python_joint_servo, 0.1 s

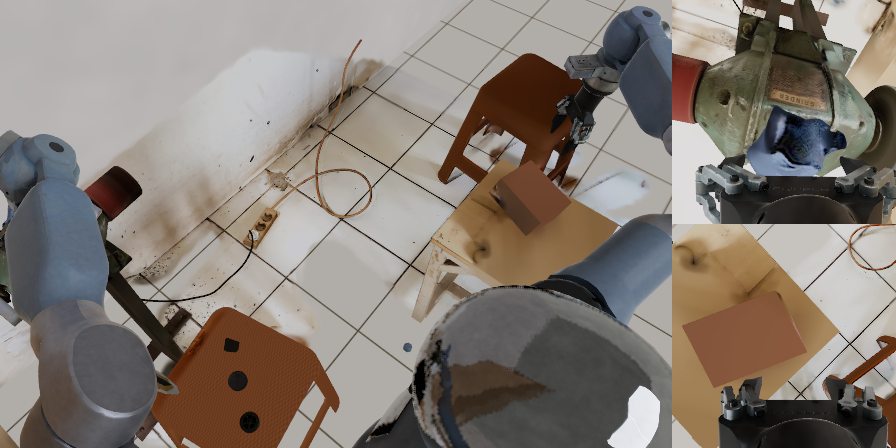R joints -168 15 132 54 14 6 -87, 166 -803 697, 7 7 -100, 71 -71 0, 70. L joints -54 -88 104 -37 2 -32 53, 815 123 825, 56 18 -81, -31 95 0, 102. Camera 80 151 1594, 33 -42 -84, -78 -62 0
right.servo_j([-2.929, 0.253, 2.303, 0.942, 0.244, 0.101, -1.521])
right.gripper.move(0.070)
left.servo_j([-0.936, -1.538, 1.822, -0.646, 0.031, -0.566, 0.917])
left.gripper.move(0.102)

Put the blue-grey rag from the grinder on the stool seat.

right.gripper.move(0.069)
left.servo_j([-0.924, -1.529, 1.769, -0.648, 0.077, -0.563, 0.941])
left.gripper.move(0.097)
